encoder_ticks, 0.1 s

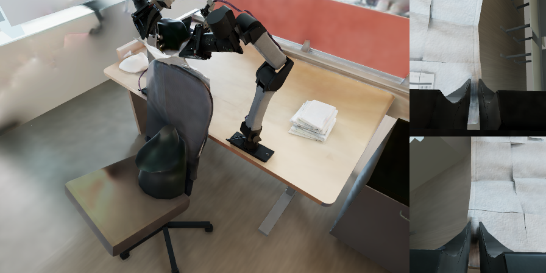R joints 156 79 126 -75 56 63, -183 -91 497, -11 96 -27, 79 -8 -61, 9. L joints -134 66 114 -68 -15 -63, -169 114 488, -44 -83 -33, -60 0 80, 9. Camera -783 -674 965, 53 44 -73, 63 -78 -1
3822,2944,3477,1195,2682,2764,9,524,2799,3347,1272,1878,1329,9

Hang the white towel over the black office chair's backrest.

3826,2943,3485,1194,2661,2766,0,525,2801,3355,1276,1884,1328,0
